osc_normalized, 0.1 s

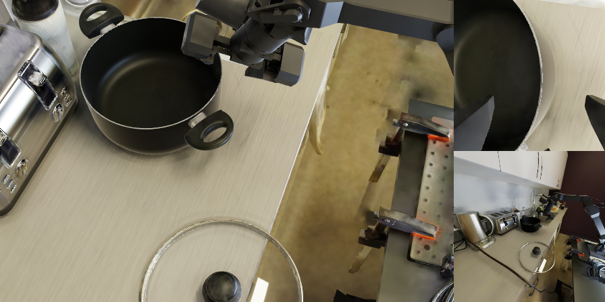R 524 17 151, 43 -19 -88, -89 -27 -37, 67. Camera 334 542 830, 17 -47 -86, -94 -34 0

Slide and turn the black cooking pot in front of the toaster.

[0.003, 0.001, -0.001, 0.000, 0.000, 0.000, -0.54]
